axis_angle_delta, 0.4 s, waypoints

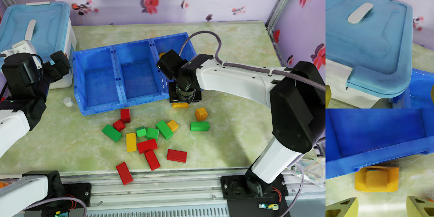R 301 -106 70, 35 -4 -93, -1 -100 4, 42. L 368 334 198, 92 22 -33, 30 -93 22, 93. Camera -106 -15 707, 50 -2 -87, -5 -100 0

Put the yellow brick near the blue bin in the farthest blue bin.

right position: 0.6 0.4 -2.1; rotation: 0.70 -0.67 -0.25 2.0; gripper: 4.0
